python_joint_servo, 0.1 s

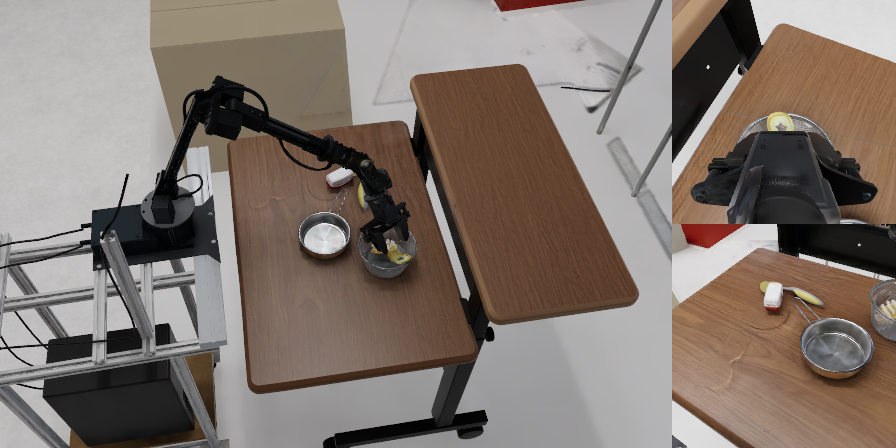R joints -9 25 7 -41 43 83, 403 -139 86, 28 -51 -82, -90 -42 -4, 38. Camera 166 -815 1091, 11 59 -80, 98 -19 0
arm.servo_j([-0.162, 0.429, 0.121, -0.711, 0.743, 1.450])
arm.gripper.move(0.038)

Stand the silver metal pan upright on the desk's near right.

arm.servo_j([-0.112, 0.328, 0.144, -0.476, 0.860, 1.536])
